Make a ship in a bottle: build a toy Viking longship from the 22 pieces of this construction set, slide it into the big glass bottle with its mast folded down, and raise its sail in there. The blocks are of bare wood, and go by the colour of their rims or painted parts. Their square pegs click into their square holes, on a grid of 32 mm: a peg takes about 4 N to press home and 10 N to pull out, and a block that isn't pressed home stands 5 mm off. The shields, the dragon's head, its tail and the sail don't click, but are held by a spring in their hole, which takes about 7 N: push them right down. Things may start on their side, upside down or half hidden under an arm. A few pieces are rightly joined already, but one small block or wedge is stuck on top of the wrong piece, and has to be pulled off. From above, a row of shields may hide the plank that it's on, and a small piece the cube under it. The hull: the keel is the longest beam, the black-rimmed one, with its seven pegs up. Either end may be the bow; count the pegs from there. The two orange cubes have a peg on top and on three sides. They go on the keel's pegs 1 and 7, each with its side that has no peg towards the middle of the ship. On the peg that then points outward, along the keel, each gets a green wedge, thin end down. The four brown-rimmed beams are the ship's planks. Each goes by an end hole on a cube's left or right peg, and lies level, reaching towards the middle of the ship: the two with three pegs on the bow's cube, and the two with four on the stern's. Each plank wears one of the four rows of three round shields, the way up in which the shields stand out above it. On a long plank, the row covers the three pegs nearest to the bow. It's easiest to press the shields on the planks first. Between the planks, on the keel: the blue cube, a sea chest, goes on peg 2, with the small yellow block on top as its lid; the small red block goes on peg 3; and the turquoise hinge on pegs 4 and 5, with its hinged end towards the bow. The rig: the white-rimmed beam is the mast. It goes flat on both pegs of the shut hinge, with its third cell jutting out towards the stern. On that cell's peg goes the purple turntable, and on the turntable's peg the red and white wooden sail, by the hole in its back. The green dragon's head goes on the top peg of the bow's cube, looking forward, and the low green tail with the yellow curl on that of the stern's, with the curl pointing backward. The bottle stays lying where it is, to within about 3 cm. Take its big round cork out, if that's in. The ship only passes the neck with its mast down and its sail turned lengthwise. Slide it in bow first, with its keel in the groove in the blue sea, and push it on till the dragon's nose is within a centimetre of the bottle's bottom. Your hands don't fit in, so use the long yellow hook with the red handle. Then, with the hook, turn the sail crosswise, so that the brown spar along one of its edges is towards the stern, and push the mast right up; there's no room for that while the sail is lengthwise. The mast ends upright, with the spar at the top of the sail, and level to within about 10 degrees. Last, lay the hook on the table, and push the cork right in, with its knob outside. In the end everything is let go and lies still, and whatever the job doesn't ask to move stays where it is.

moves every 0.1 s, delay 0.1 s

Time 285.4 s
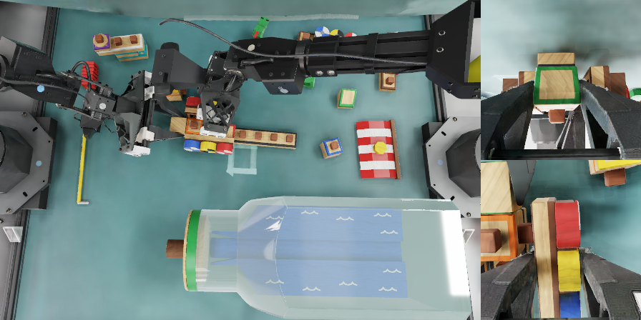C578 R484658310469595501511503599029 L470657302571570498504499600030

R508497504 L499500503
R507496504 L499500502
R506496504 L499500502
R505495504 L499500502
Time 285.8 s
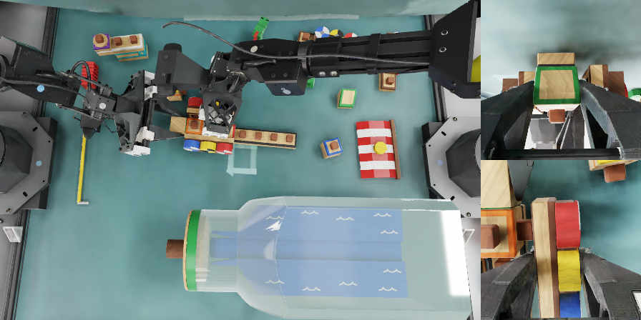C578 R485659310469595501511503599029 L470657302571570498504499600030

R505495504 L499500502
R505495504 L499500502
R506496504 L499500502
R506497503 L499500502
R506496503 L499500502
R506496504
R506496506 L499500502
R506496509
R506496509
R506495509 L499500502
R507493506
R510492505500501499490
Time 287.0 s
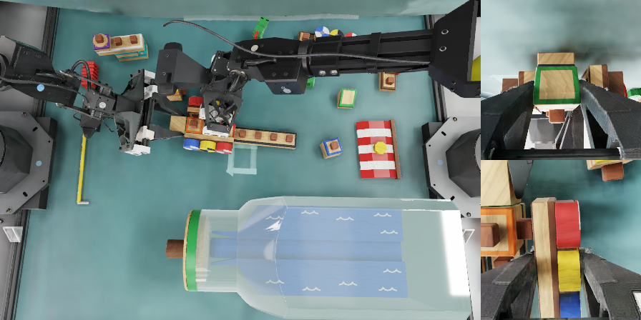C578 R485659310469595501511503599029 L470657302571570498503499600030

R509492505
R508493506
R506493505
R505492506
